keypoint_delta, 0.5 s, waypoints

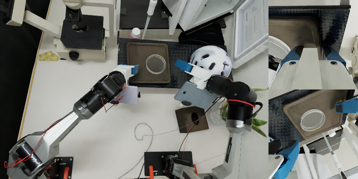R 281 616 269, -22 79 57, -92 -36 14, 35. L 70 681 275, 31 82 47, -95 29 13, 36. Camera 854, 12 96 25, 99 -13 0

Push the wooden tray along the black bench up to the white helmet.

R542499443522508488522498519 L496478507521492515544467499
